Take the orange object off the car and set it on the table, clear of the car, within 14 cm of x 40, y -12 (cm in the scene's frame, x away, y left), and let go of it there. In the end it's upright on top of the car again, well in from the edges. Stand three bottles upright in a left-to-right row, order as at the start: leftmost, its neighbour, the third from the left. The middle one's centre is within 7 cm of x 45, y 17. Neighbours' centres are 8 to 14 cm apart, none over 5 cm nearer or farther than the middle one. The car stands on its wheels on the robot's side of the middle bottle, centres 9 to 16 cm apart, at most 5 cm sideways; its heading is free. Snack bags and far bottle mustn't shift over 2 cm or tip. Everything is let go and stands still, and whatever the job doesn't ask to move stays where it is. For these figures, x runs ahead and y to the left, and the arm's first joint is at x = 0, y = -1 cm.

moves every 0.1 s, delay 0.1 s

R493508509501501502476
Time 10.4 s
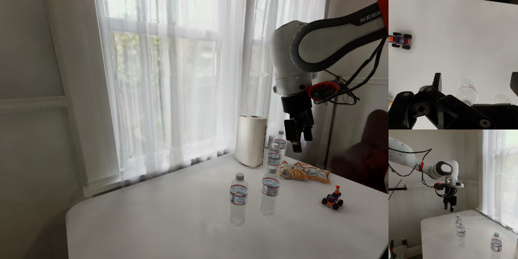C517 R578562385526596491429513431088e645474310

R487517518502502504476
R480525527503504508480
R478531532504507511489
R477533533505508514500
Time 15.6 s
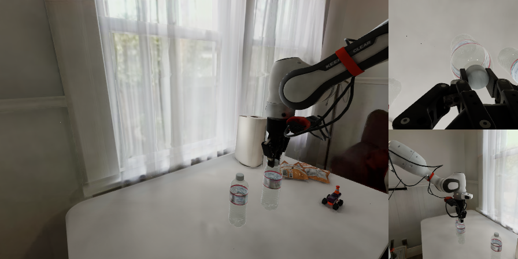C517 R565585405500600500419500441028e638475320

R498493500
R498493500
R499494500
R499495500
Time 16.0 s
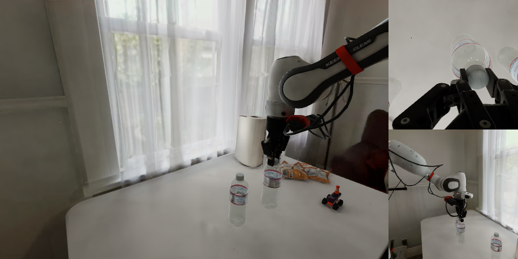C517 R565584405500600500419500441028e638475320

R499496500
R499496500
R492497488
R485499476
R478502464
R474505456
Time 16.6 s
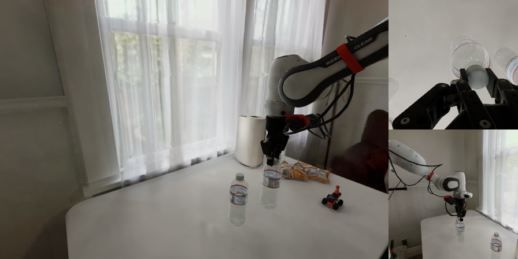C517 R562584402500600499420500440028e638475319

R476508454
R484507464
R488509471
R491511478502503500490
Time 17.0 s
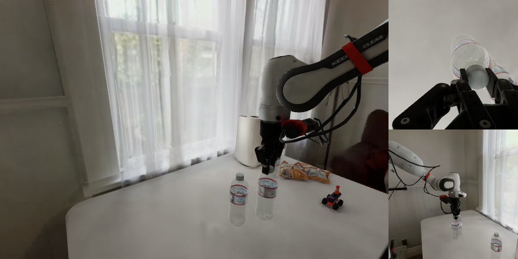C517 R555585390501600498421500439028e638475317

R491512481502503501490
R491512482503502501490
R491511485503502501490
R494512489503502501490
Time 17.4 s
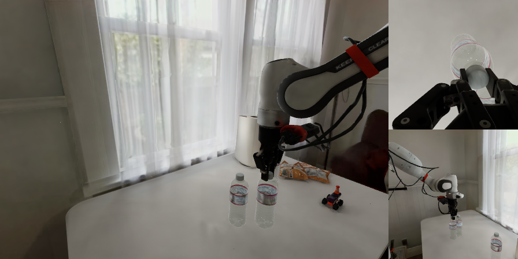C517 R553588385502600498420500440028e637475316

R496512493502502501490
R498513497502502501490
R498514498502501501490
R497515499502501502490
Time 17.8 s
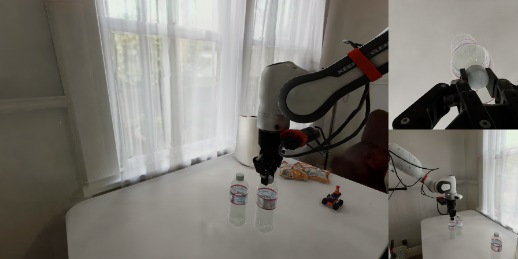C517 R552590383502600498420500440028e637475316

R496514499502501501490
R496512499
R496509499
R495508500
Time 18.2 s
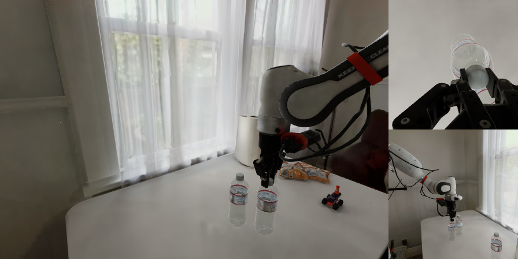C517 R553591383501600498420500440028e637475316

R495507500502501501490
R495507500502501501490
R495507500
R496507500
R496507500
R496506499
R497505499
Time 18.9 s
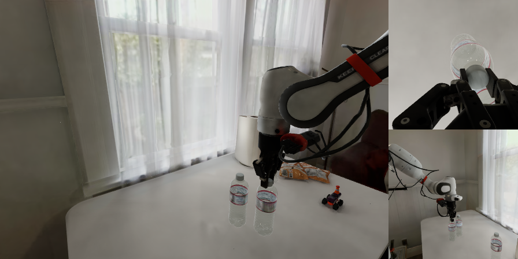C517 R552592383501600499420500440028e637475317

R497505499
R497505499
R497505499502501501526
R497505499502501501526
R497504499502501500526
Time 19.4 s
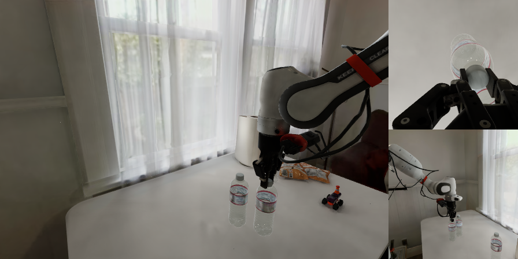C517 R552592383500600499420500440032e637475317

R499505498501501500518
R500506497501501499509
R500506498
R500506497
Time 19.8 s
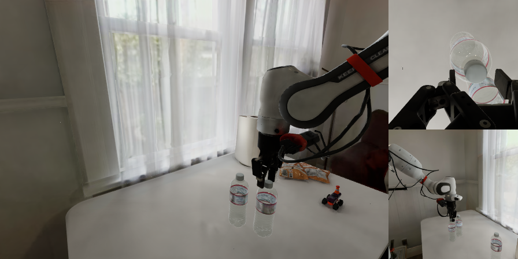C517 R551591384500600500420500440054e637475316

R500506498
R500506498
R500506498
R500506498
R500506498
R500506498
R499495500
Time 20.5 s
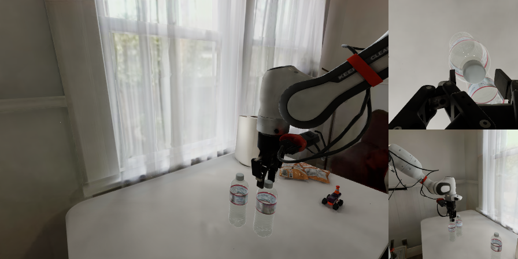C517 R551591383500600500419500441054e637475316

R498484502
R487478509500500500511
R477473515500500499511
R473475517500500499507
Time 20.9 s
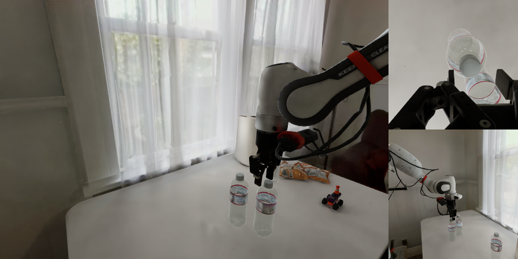C517 R548587385499600501419500441065e636475317

R469483518
R470493517498500498500
R473499517497500497500
R477502515497500497500
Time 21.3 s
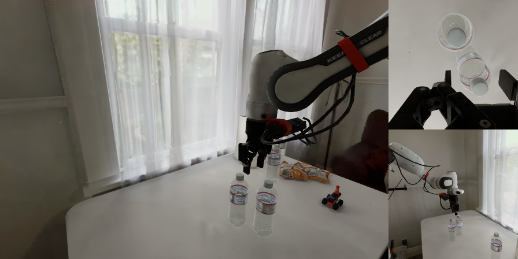C517 R540581388498600502419500441064e633476320

R481502514498500497500
R485501511498500497500
R489503509
R491505507
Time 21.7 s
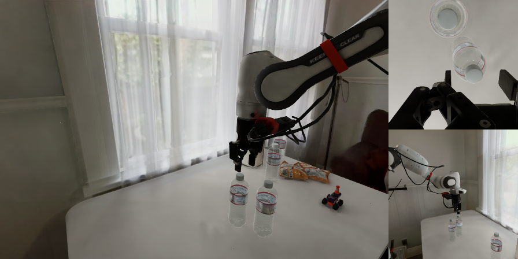C517 R535582391498600502419500441064e629478324

R493507506
R493508506
R494508506
R495506505
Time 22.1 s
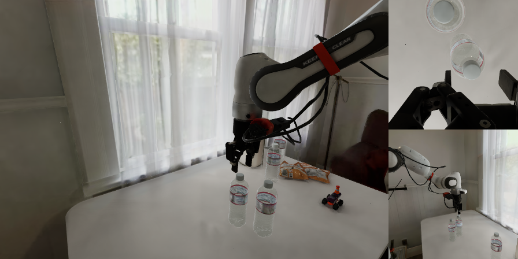C517 R533583392499600501419500441064e627479326

R497504504
R498503504
R499502503
R499502503
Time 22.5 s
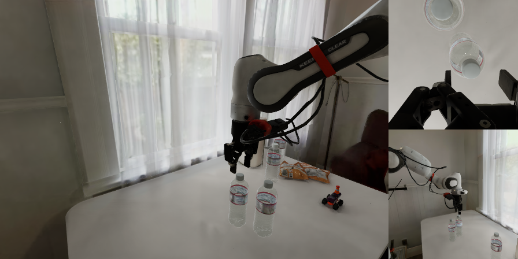C517 R532584393499600501419500441064e626479327

R499502503
R499502503
R499502503
R499502503
R500502502
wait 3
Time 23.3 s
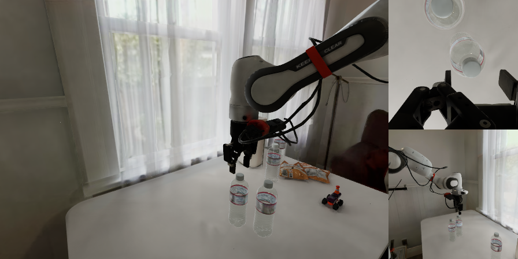C517 R532585393500600500419500441064e625480328

hold
hold
hold
hold
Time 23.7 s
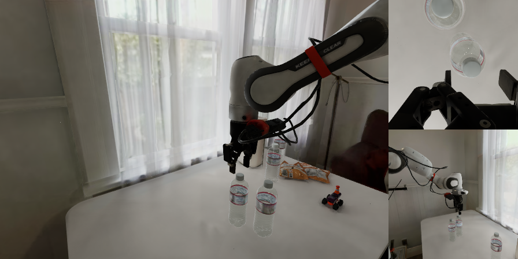C517 R532585393501600500419501441064e625480328

hold
R501509500
R502518500
R502526500
R501531501
R501524501501500502460
R501515501501500502460
